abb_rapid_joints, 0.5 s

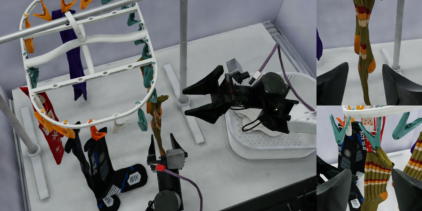R joints 37 87 60 43 -37 11, 303 52 356, 26 94 23, 96 -27 -1, 57. L joints -50 61 13 69 -36 13, 275 138 251, 93 -21 29, -21 -98 -1, 49. Camera -130 296 1097, 51 -18 -84, -34 -94 0
T_ROB_R: MoveAbsJ [36.7,86.5,60.1,42.7,-36.8,10.8], vmax, fine, tool0;
T_ROB_R: g_MoveTo 57.0;
T_ROB_L: MoveAbsJ [-50.4,60.7,12.7,68.7,-36.1,13.1], vmax, fine, tool0;
T_ROB_L: g_MoveTo 48.9;

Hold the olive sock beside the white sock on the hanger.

T_ROB_R: g_MoveTo 58.1;
T_ROB_L: MoveAbsJ [-47.8,67.3,16.4,76.0,-34.1,14.9], vmax, fine, tool0;
T_ROB_L: g_MoveTo 50.0;
